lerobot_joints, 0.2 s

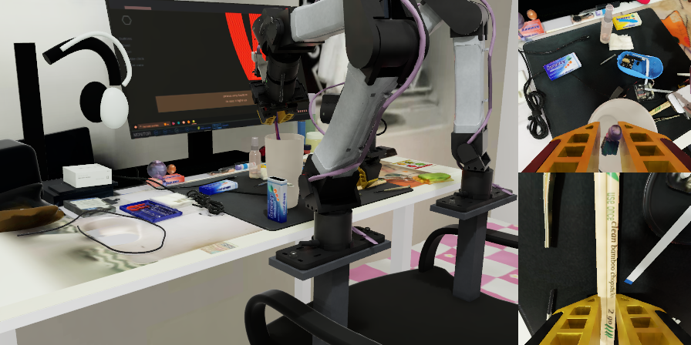R joints 21 95 49 -44 1 -72, 239 -133 13, 0 -1 -100, 100 4 0, 11. L joints -14 58 49 -39 12 3, 269 115 189, 57 -36 -73, -41 -90 12, 15. Camera -611 876 366, 75 -61 -24, -63 -77 0
{"right_j1.pos": 20.7, "right_j2.pos": 94.9, "right_j3.pos": 48.6, "right_j4.pos": -43.8, "right_j5.pos": 0.7, "right_j6.pos": -71.6, "right_grip.pos": 12, "left_j1.pos": -14.3, "left_j2.pos": 58.0, "left_j3.pos": 48.5, "left_j4.pos": -39.3, "left_j5.pos": 12.1, "left_j6.pos": 2.9, "left_grip.pos": 16}

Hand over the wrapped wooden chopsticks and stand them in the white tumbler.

{"right_j1.pos": 20.8, "right_j2.pos": 95.6, "right_j3.pos": 48.1, "right_j4.pos": -42.6, "right_j5.pos": 1.7, "right_j6.pos": -72.5, "right_grip.pos": 0, "left_j1.pos": -14.3, "left_j2.pos": 56.9, "left_j3.pos": 43.2, "left_j4.pos": -31.3, "left_j5.pos": 12.2, "left_j6.pos": 3.5, "left_grip.pos": 0}
